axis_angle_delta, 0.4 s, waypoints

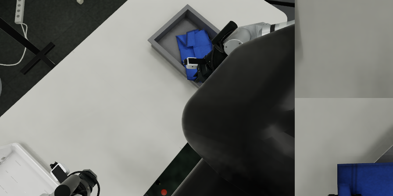R 209 -288 89, 12 46 -88, 65 -70 -28, 12. L 251 327 186, 14 0 -99, 2 -100 0, 32. Camera 176 81 922, 16 -17 -97, -73 -68 0

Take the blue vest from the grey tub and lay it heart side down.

right position: 5.2 5.8 12.2; rotation: -0.88 0.03 -0.48 19.3; gripper: 0.0
left position: 0.0 0.0 0.0; gripper: 3.1
